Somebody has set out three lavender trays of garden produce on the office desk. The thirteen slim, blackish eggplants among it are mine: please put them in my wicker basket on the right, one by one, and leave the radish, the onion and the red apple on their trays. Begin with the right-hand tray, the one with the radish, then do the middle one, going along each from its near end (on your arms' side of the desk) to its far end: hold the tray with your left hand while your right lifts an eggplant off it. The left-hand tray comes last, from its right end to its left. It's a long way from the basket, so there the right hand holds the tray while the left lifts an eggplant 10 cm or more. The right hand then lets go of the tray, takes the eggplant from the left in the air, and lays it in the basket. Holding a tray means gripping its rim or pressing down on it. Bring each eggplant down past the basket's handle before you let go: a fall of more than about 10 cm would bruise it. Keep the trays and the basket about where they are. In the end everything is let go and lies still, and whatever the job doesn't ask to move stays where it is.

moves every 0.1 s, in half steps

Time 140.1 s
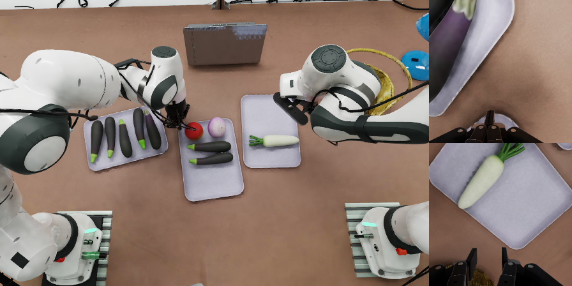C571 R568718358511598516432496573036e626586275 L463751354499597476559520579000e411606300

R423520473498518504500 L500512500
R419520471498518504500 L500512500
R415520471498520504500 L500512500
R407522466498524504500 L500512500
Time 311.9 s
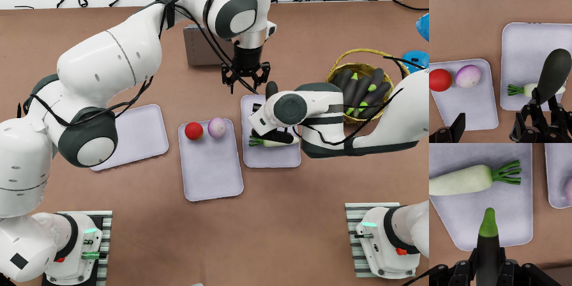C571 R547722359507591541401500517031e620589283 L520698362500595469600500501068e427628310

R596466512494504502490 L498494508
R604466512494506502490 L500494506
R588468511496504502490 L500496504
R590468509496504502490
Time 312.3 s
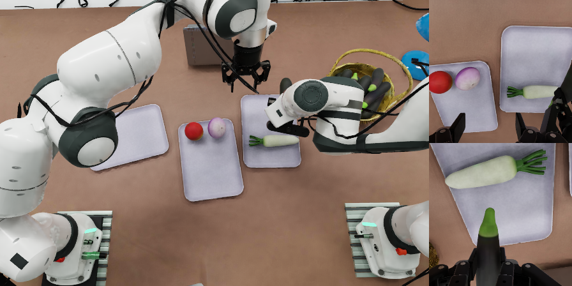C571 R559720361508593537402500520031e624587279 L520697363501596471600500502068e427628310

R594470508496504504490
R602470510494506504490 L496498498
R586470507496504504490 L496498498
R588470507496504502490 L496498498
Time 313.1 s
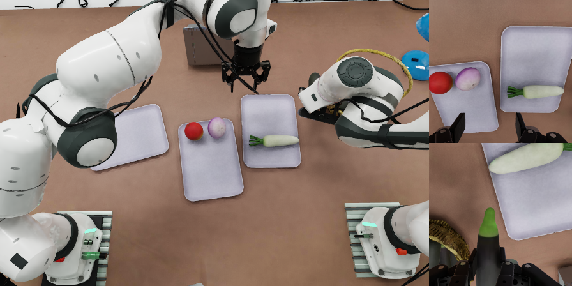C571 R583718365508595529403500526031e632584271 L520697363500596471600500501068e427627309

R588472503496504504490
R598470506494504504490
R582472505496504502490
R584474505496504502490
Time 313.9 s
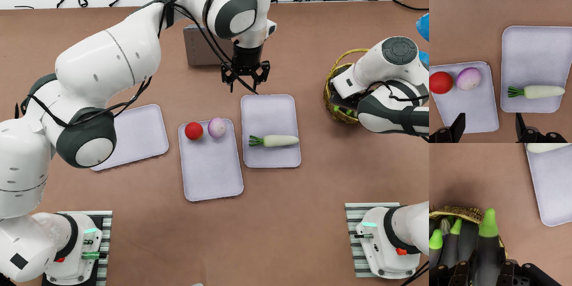C571 R606716370507597522405500532031e638584268 L520697363500596471600500501068e427627309

R584488509492506502490
R591492515490506502490
R574490513492504502490
R567504527494504502490
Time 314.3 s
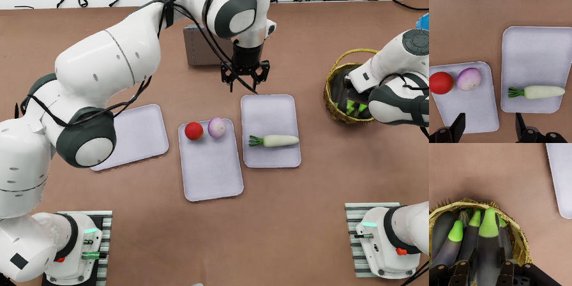C571 R618717372507598519406500535031e639584269 L519697363500596471600500501068e427627309

R559518538494504502490
R549522540
R538534543
R528542545
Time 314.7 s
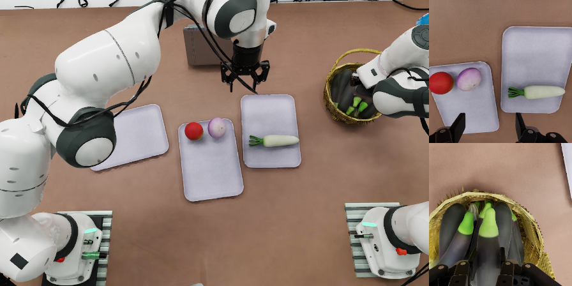C571 R625720375507598517407500537031e639584273 L519697363500596471600500501068e427627309

R519536533
R515526523
R511512516502498500514
R510500512502498500509
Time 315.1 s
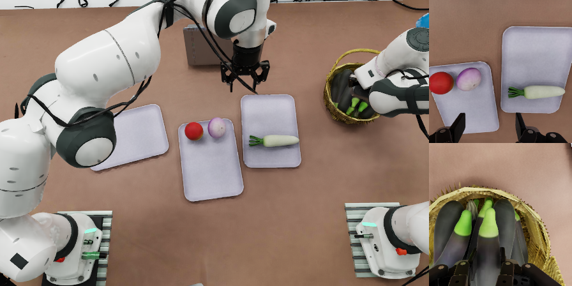C571 R626725377507598516407501537033e637585279 L519697363500596471600500501068e427627309

R510492506502498500509
R512488500502498500506
R510466490
R507444478
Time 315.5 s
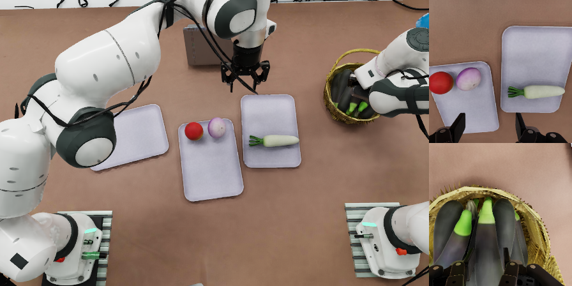C571 R626724377507598516407501537040e638585278 L520697363500596471600500501068e427627309

R485424473500498500500
R465410467
R455416466
R437432462498500502529
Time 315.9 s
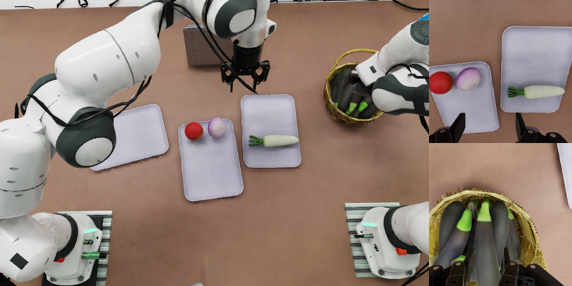C571 R623716376508598516406501535040e639584271 L520697363500596471600500501068e427627309

R426450457498502502529
R422462455498502502529
R439472464498504502517
R457466462
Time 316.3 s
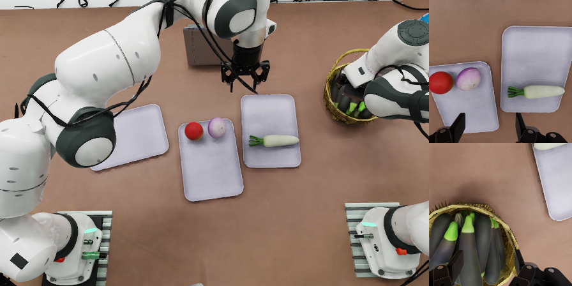C571 R611712371507598516406501535069e639584266 L520697363500596471600500501068e427627309

R471462463
R477456463
R479456463
R483458463
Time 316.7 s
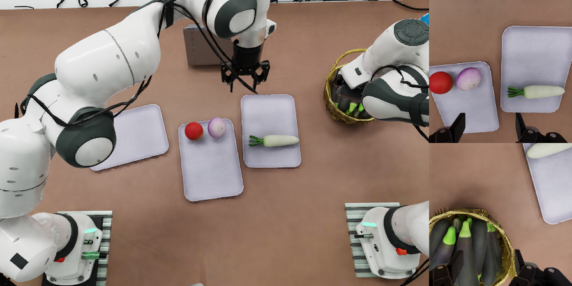C571 R608708368507598516406502535069e640584263 L520697363500596471600500501068e427627309

R485464465
R487468465
R487472465
R487472467
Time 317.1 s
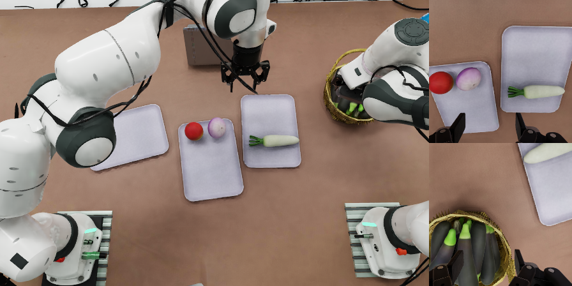C571 R606706366507598516406501535069e641584260 L520697363500596471600500501068e427627309

R489472468
R493476472
R495480474
R497482478
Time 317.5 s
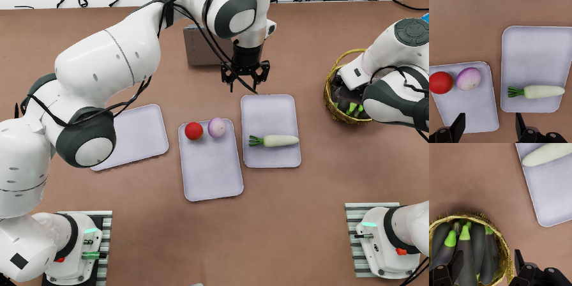C571 R605705365507598516406501535069e642584259 L520697363500596471600500501068e427627309

R499484478
R499484478
R499484478
R499484482
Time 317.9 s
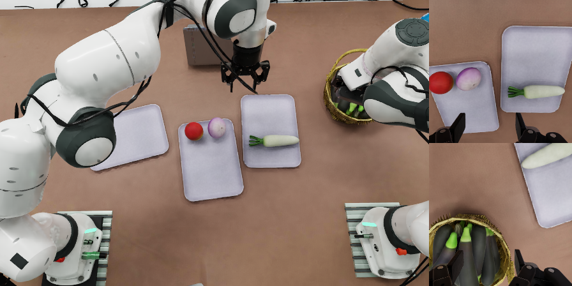C571 R605704364507599515407501536069e642584257 L520697363500596471600500501068e427627309

R498488488
R500494492
hold
hold
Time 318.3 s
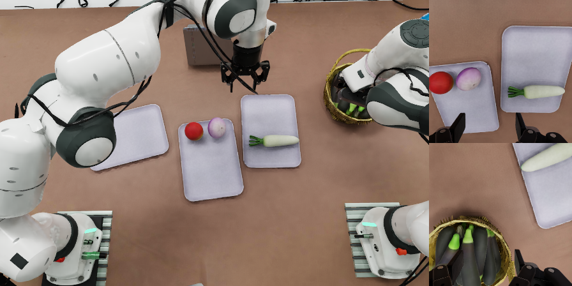C571 R605702362507599516407501536069e643584254 L520697363500596471600500501068e427627309

R500504504
R498504506
R498502506
R498502506
R498502506
R498502506
R498502506
R498502506
R498502506
R498502506
R498502506
R498502506
R498502506
R500502504
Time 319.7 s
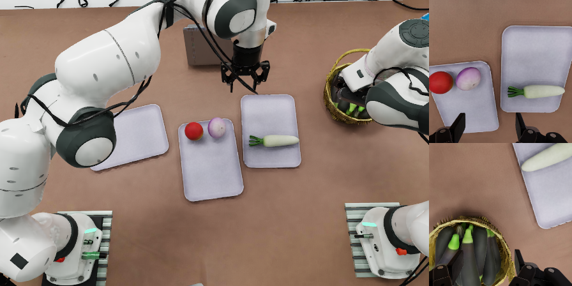C571 R604702362507599515407501536069e643584255 L520697363500596471600500501068e427627309

hold
hold
hold
hold
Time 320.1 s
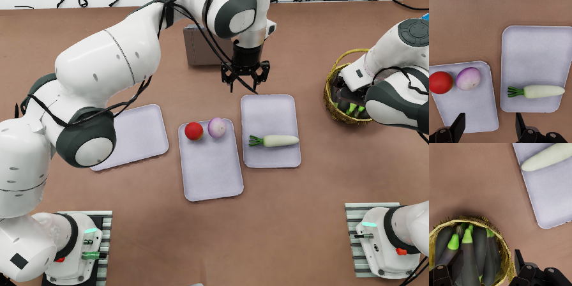C571 R604703363507599515407501536069e643584256 L520697363500596471600500501068e427627309

done
